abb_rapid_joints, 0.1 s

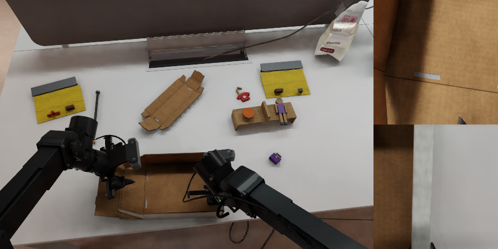R joints 35 110 79 -44 11 36, 350 -93 45, 28 -1 -96, -4 -100 0, 9. L joints -7 123 94 -51 32 73, 424 146 45, 5 -56 -83, -99 -10 1, 54. Camera 155 7 756, 50 -3 -87, -8 -100 0
T_ROB_R: MoveAbsJ [35.1,109.8,79.1,-44.3,10.6,35.7], vmax, fine, tool0;
T_ROB_R: g_MoveTo 8.5;
T_ROB_L: MoveAbsJ [-6.9,122.8,94.5,-51.0,31.9,73.3], vmax, fine, tool0;
T_ROB_L: g_MoveTo 54.0;

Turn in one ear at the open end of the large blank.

T_ROB_R: MoveAbsJ [35.2,110.2,79.0,-45.2,11.6,36.1], vmax, fine, tool0;
T_ROB_R: g_MoveTo 0.0;
T_ROB_L: MoveAbsJ [-9.8,117.8,86.5,-45.7,31.2,69.6], vmax, fine, tool0;
T_ROB_L: g_MoveTo 54.2;
